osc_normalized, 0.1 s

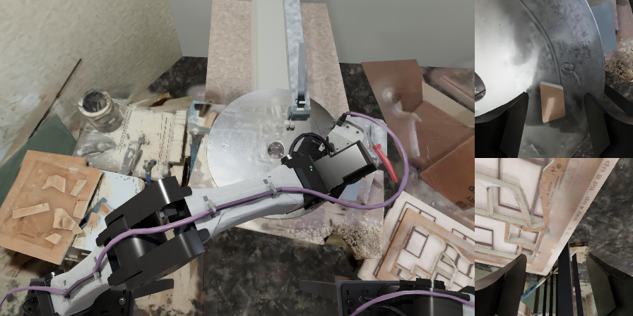R -38 -610 -256, 1 -6 -100, -98 22 -2, 70. L 263 -176 18, 50 -32 -81, -53 -85 1, 66. Camera 55 1 738, 32 0 -95, 1 -100 0

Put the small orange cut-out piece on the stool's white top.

[0.001, -0.003, -0.001, 0.000, 0.000, 0.000, -0.62, 0.000, 0.000, 0.000, 0.000, 0.000, 0.000, -0.52]
